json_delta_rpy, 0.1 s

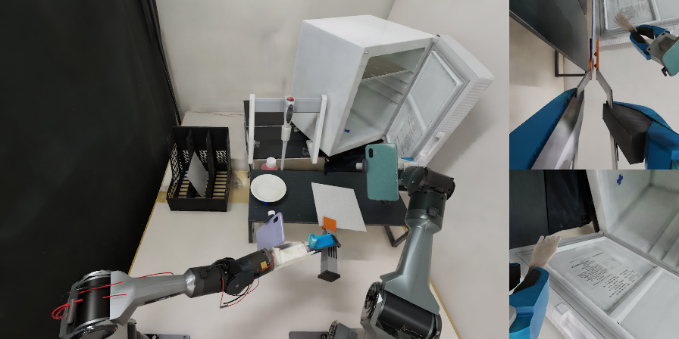R 420 -510 350, 76 -32 -57, 63 9 77, 13. L 212 -246 257, 45 -88 -18, -6 -23 97, 37. Camera -98 -31 885, 69 -2 -72, -1 -100 2

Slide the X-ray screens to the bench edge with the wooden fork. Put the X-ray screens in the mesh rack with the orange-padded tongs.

{"right": {"grip": 0.00}, "left": {"position": {"x": 0.3, "y": 13.7, "z": 3.7}, "rotation": {"roll": 0.7, "pitch": -0.6, "yaw": 0.1}, "grip": 0.00}}
